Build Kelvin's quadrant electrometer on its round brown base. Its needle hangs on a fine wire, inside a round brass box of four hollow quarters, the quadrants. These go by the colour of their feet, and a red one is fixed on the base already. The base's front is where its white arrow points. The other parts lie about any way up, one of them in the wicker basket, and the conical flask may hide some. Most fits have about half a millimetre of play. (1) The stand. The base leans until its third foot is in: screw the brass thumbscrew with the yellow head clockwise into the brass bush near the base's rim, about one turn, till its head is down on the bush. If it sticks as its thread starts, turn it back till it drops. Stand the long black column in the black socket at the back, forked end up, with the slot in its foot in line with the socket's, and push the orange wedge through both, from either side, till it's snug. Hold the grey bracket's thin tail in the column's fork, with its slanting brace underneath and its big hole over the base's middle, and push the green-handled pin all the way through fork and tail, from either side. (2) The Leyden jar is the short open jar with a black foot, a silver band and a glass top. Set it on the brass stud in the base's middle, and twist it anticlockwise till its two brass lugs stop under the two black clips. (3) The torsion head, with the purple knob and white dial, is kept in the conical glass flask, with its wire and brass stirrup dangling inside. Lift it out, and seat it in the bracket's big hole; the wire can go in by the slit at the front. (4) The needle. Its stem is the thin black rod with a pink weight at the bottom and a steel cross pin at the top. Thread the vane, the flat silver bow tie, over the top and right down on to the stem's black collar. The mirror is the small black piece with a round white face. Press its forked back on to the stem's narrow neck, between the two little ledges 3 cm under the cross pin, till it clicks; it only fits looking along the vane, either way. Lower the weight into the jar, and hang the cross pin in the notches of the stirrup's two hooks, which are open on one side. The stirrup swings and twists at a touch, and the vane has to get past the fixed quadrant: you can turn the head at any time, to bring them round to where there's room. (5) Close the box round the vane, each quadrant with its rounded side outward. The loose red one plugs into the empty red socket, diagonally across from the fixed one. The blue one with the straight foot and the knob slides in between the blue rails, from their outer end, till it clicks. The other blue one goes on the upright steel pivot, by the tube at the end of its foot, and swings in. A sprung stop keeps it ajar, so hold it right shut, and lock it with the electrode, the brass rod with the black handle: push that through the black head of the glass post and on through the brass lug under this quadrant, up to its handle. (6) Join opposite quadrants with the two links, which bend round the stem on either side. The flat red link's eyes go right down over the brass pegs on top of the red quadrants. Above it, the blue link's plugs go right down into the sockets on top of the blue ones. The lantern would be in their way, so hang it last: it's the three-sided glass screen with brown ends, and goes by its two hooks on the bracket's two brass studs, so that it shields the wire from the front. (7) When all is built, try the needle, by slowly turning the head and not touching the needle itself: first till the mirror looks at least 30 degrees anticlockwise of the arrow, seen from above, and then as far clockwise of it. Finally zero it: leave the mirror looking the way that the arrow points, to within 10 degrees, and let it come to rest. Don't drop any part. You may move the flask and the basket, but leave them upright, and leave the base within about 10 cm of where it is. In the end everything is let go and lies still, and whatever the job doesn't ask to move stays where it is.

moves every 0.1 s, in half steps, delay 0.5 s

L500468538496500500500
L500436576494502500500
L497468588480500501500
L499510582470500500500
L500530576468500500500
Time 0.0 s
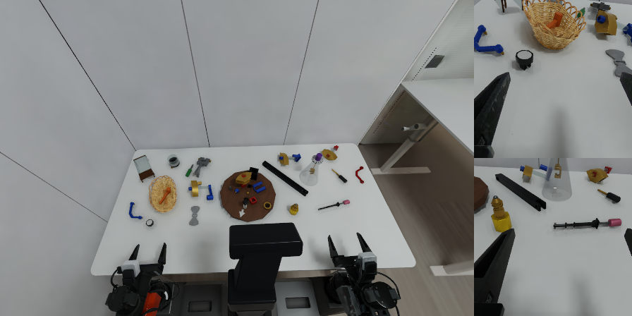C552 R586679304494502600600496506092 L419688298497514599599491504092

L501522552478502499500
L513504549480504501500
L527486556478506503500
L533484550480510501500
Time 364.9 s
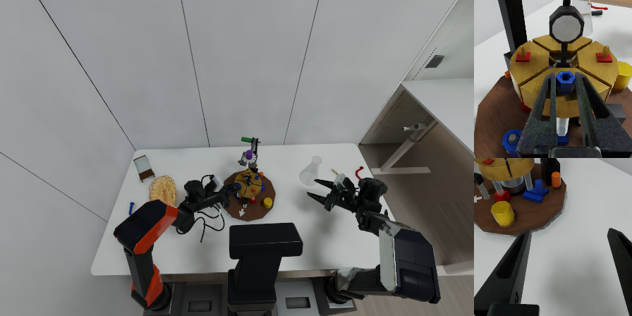C552 R564670346423525559561502579064 L498677351586513549549500413016

R577536526488518493489
R575538526486518491494
R575536526486516491500
R575536524488516493500
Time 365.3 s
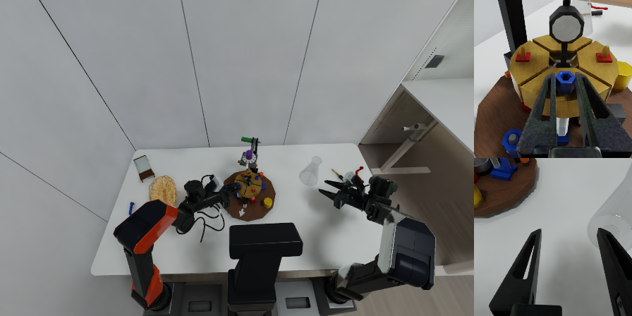C552 R579676351432535565570503572046 L498677351586513549549500413016

R577536524488518493500
R575538522488516491500
R575538524488516491500
R573538524488516491500
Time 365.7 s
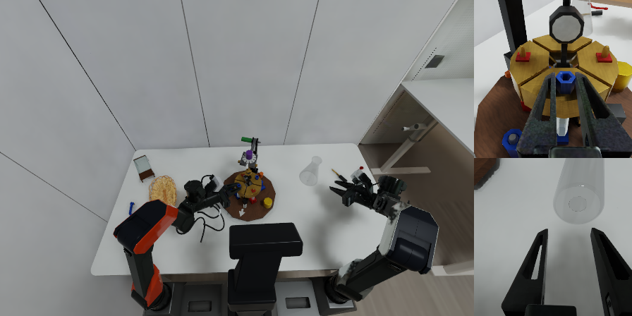C552 R592682355442544569577503563035 L498677351586513549549500413016

R567538524490514493500
R557534521490512495500
R547532519492512496500
R537526514494510498500
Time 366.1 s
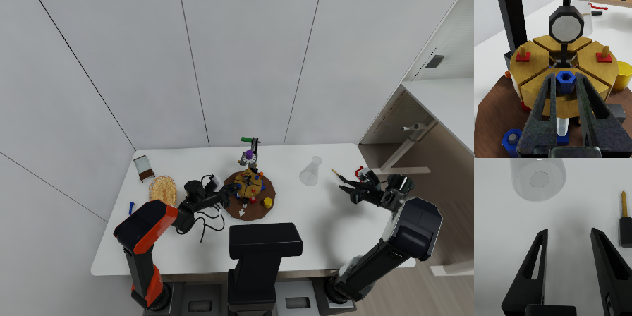C552 R606688360452552571584502555035 L498677351586513549549500413016

R526518509494506498500
R511516513
R501514514
R495514514
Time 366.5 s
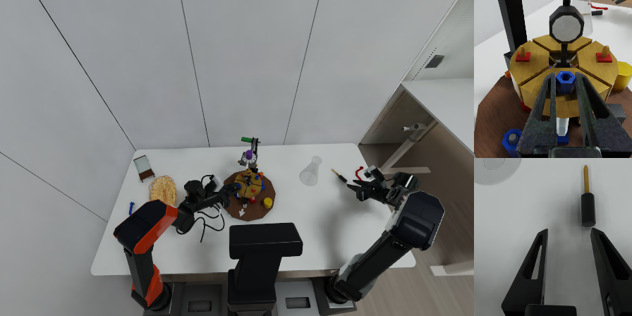C552 R617693364461558572588501547035 L498677351586513549549500413016

R493514512
R491514512
R491516512
R491514510
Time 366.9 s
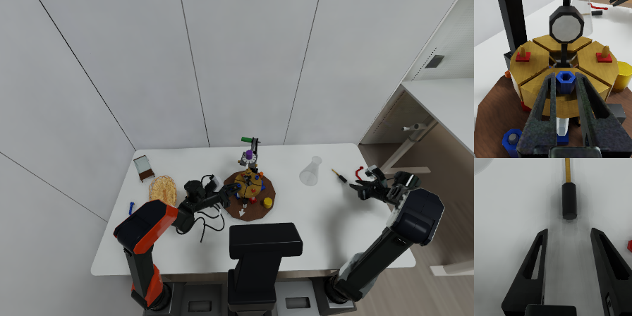C552 R621697366465560572590500544035 L498677351586513549549500413016

R494510506
R496506502
R498504500
hold
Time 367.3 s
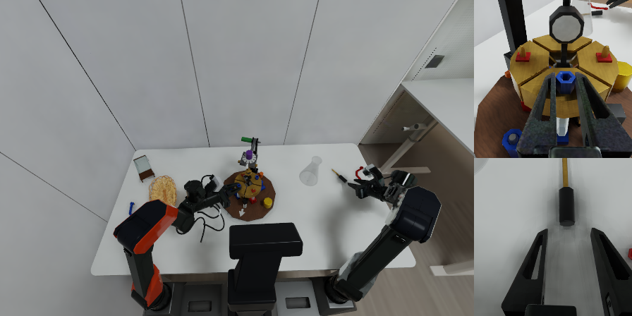C552 R621698369465560572590500544035 L498677351586513549549500413016

hold
R495510512500498500500
R491516520500496500500
R489520521500494502500
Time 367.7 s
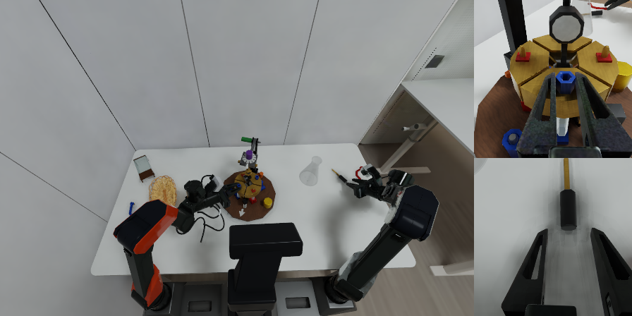C552 R620700370465560572590500544035 L498677351586513549549500413016

R493516518
R495514514
R493512514
R493508512
R493508510
R493510510
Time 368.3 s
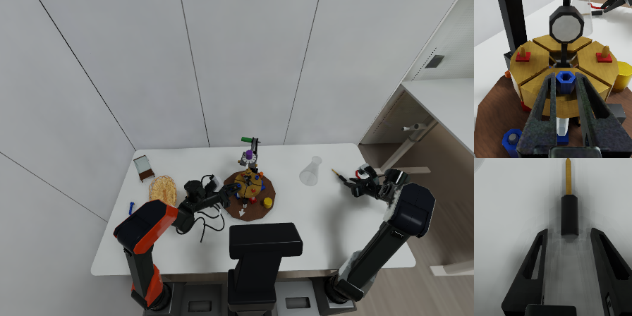C552 R619702372464560571589500546035 L498677351586513549549500413016

R495508510
R496506506
R498504502
R500502502500498500465
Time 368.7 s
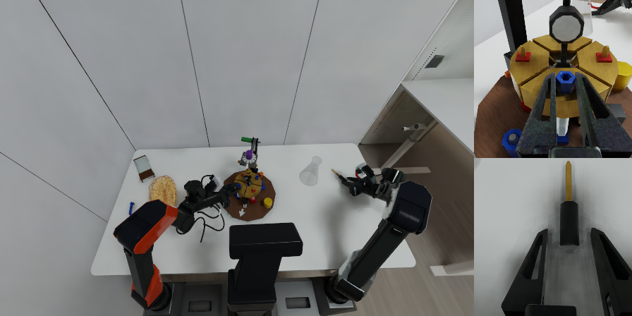C552 R618704375463560571589500546035 L498677351586513549549500413016

R500500500500498500465
R500500500500500500480
R500500500500500500485
R500498500500498500486
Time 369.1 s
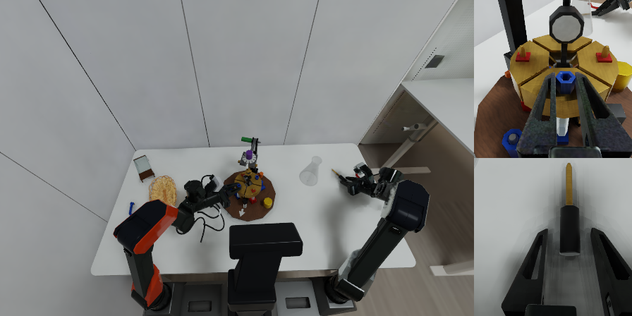C552 R617705376463560571589500546035 L498677351586513549549500413016

R500498500500500500486
hold
hold
hold
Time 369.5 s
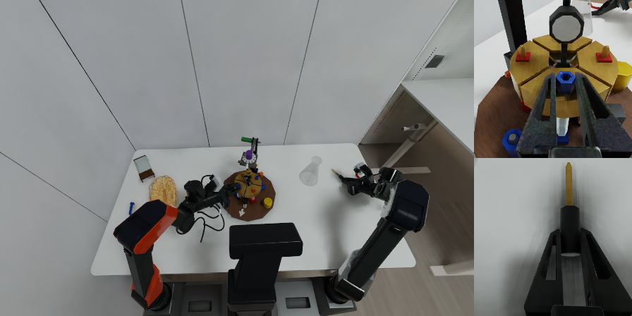C552 R617705376463560571589501546015 L498677351586513549549500413016

hold
R500484500
R502468500500500498490
R502456502
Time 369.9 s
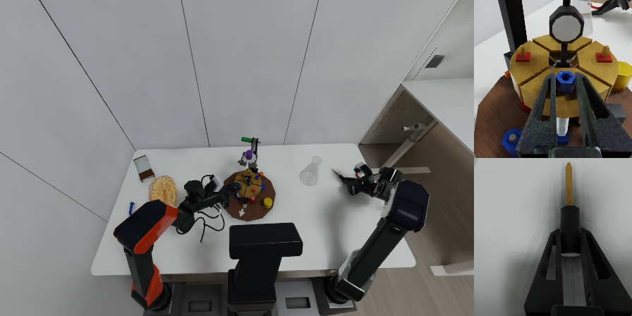C552 R617705376462560570589501546015 L498677351586513549549500413016

R504448504
R502464504
R504480502
R502492500
R502496500
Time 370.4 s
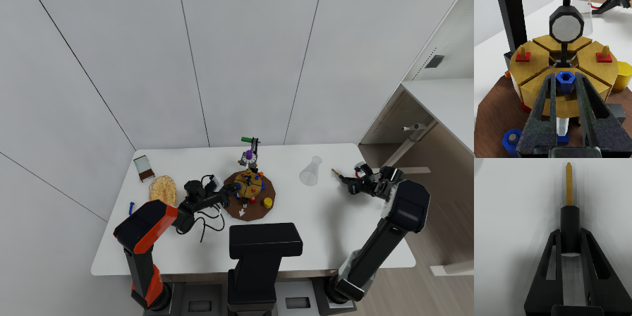C552 R617703376462561569589503546015 L498677351586513549549500413016

R502496502
R502496502
R502496500
hold
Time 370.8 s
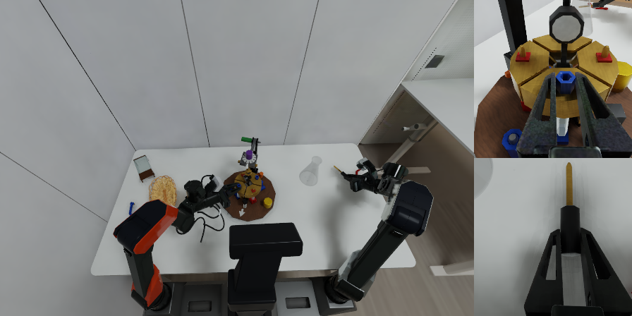C552 R617698376462561570589501546015 L498677351586513549549500413016

hold
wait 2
R479490481502498500490
R458482462
R445472451502500502490
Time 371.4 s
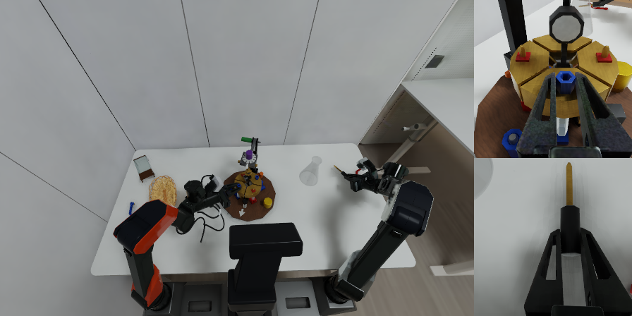C552 R617698376463560570589501546015 L498677351586513549549500413016

R441464453
R441460451
R441460451506498500490
R443460451506498500490
R441462449
R443464451
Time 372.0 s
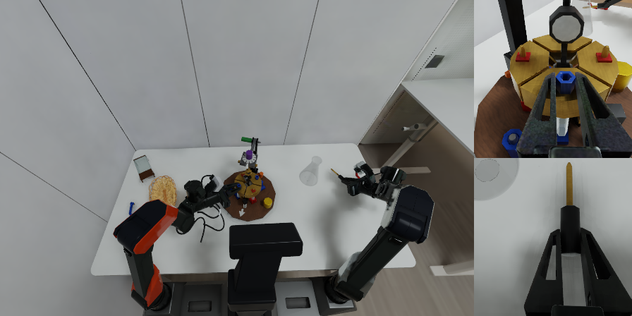C552 R610696369462560570589502546015 L498677351586513549549500413016

R441462449506498500490
R441462447506498500490
R441464447506498500490
R439464448506498500490
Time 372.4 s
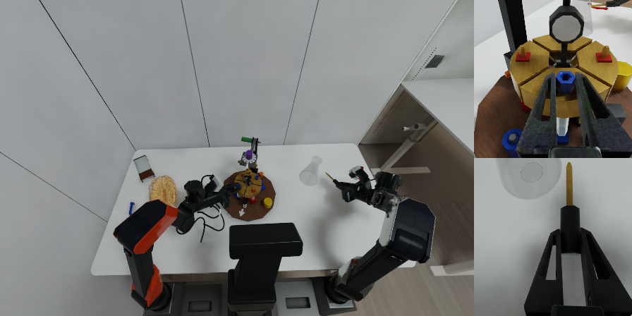C552 R600691360462560571588502547015 L498677351586513549549500413016

R439464446506498500490
R439464446506498500490
R437468448506496500490
R431472450506496500490
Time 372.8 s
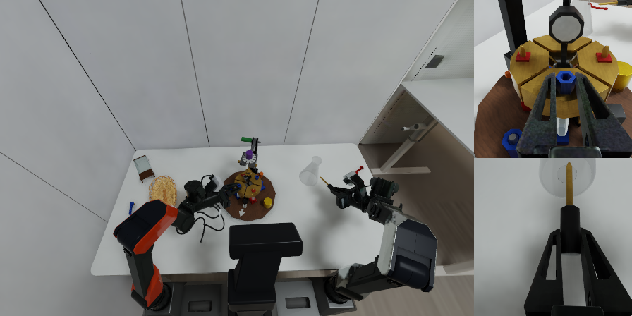C552 R591686352462559571588501547015 L498677351586513549549500413016

R431476450506496502490
R422482454508492502490
R420490457508492502490
R416494457506490502490
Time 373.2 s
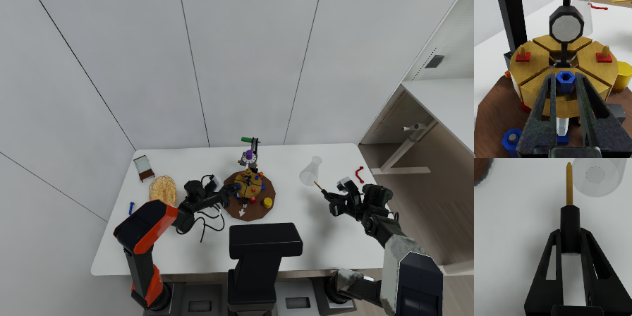C552 R580680342462558572589501546015 L498677351586513549549500413016

R414502461504488502490
R410510465504486504490
R412518467502488504490
R412524467498488502490
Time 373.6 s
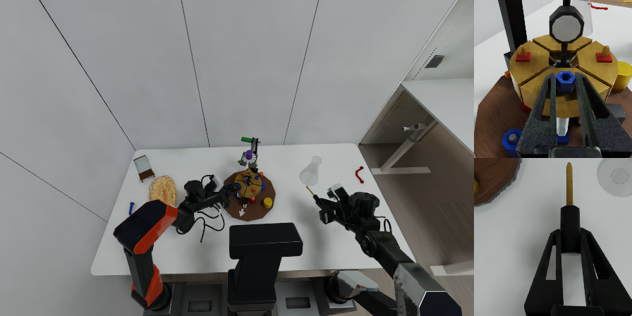C552 R569678335464557574590500543015 L498677351586513549549500413016

R410528469496488500490
R411532471496490498490
R413534471498490496490
R413536471498492496490
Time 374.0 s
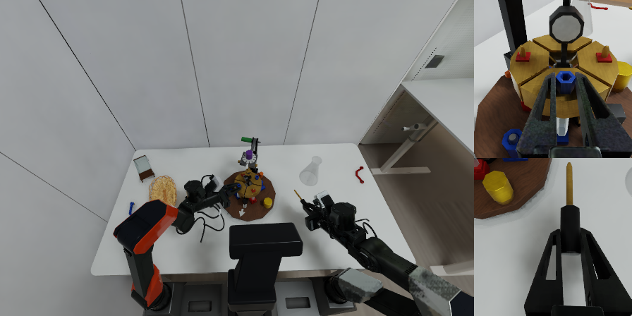C552 R556677330463552577590500543015 L498677351586513549549500413016

R417536471496492496490
R417536473496492496490
R423532478
R433530478
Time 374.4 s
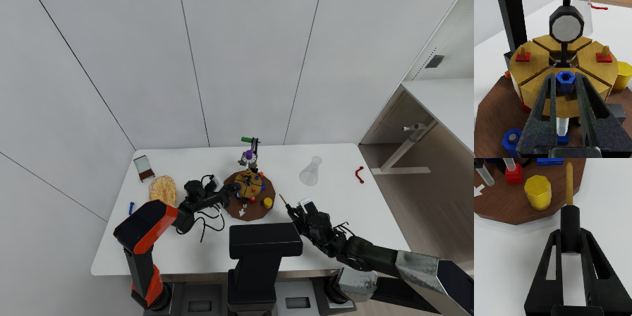C552 R541679326461550577589501545015 L498677351586513549549500413016

R447528481498498496490
R467520488
R472518494
R474512501
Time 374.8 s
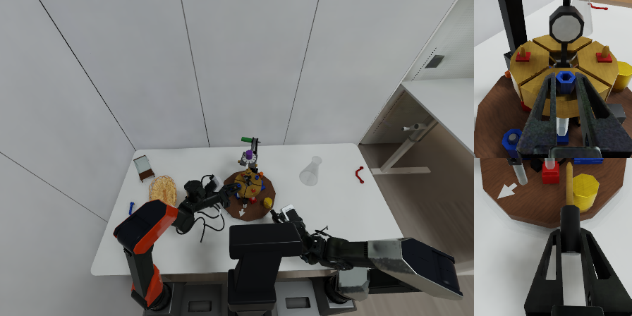C552 R527683322459550576588502547015 L498677351586513549549500413016

R474510503
R478510503
R480510501500500500490
R482510501
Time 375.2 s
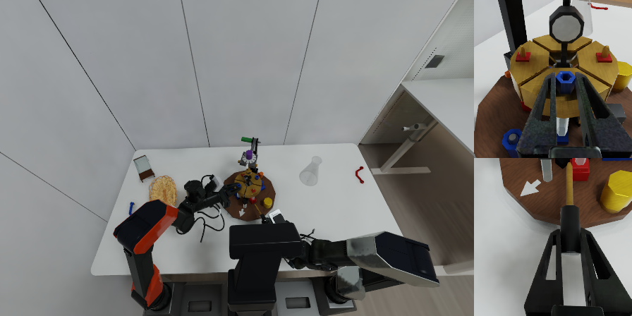C552 R519686319459550576588500548015 L498677351586513549549500413016

R482510501
R482510501
R488508499
R494506498
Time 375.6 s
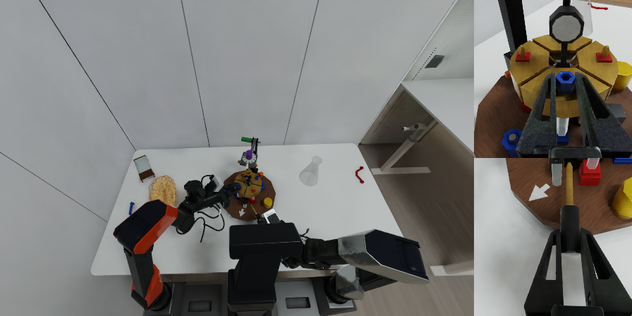C552 R515687320459550576588500548015 L498677351586513549549500413016

R496504498
R498502498
R498504498
hold
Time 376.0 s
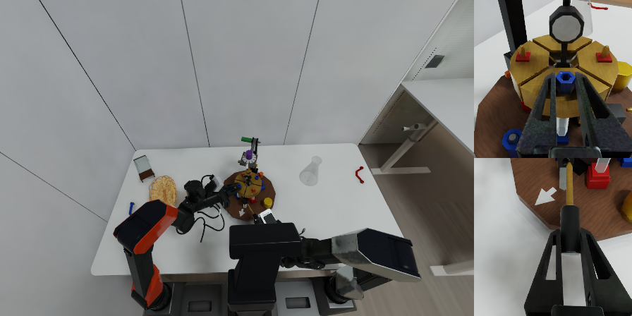C552 R512687321458550576588500548015 L498677351586513549549500413016

hold
hold
hold
hold
R500498502
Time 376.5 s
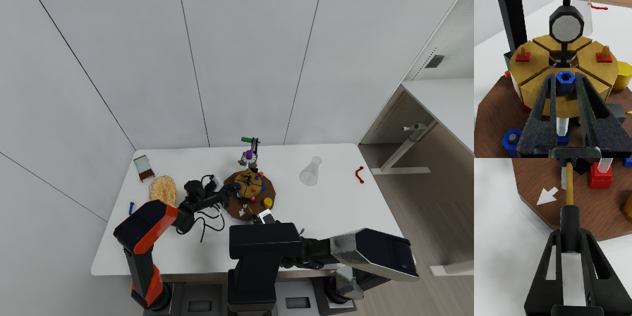C552 R512688320458550576588500548015 L498677351586513549549500413016

R500498502500498500490
R498498508
R495500512
R497500512
R495502514
R493500516
R495500514
R498500508
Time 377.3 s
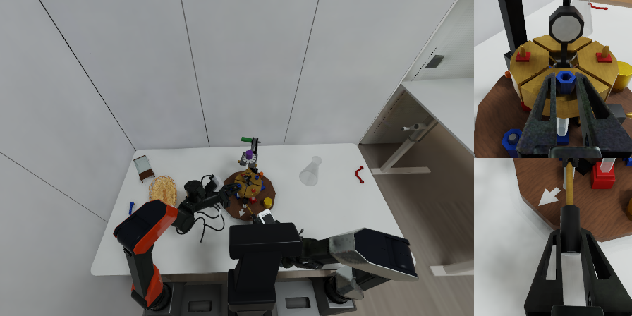C552 R511688321458550576588502548015 L498677351586513549549500413016

R500500504
hold
hold
hold
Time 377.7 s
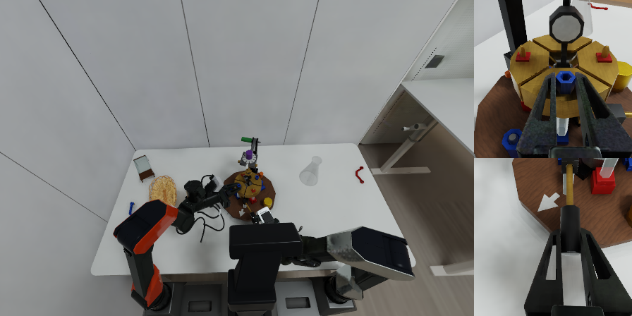C552 R510688323458550576588502548015 L498677351586513549549500413016

hold
hold
hold
hold
R493500512
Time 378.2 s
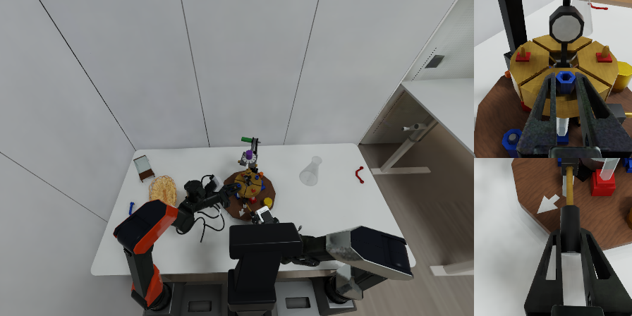C552 R510688323458550576588501548015 L498677351586513549549500413016

R487500523
R482500531
R482500531
R489500521
R489500517
